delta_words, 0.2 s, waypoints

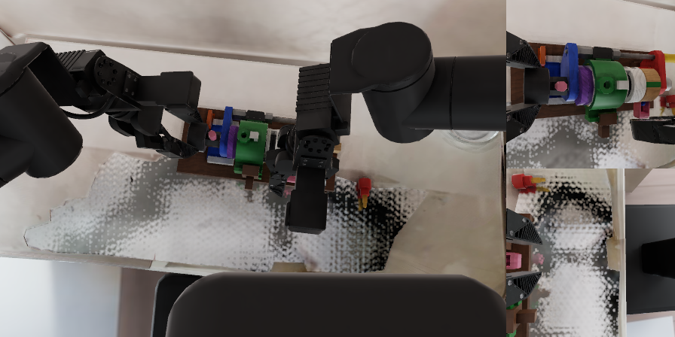R 59 786 133, -3 98 -21, -99 0 12, 34. L -99 787 221, 46 88 -6, -13 0 -99, 44. Camera 855, 0 98 21, 100 0 0

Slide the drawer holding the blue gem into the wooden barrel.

R near 2 tipaway 0 close 34 L right 0 close 44
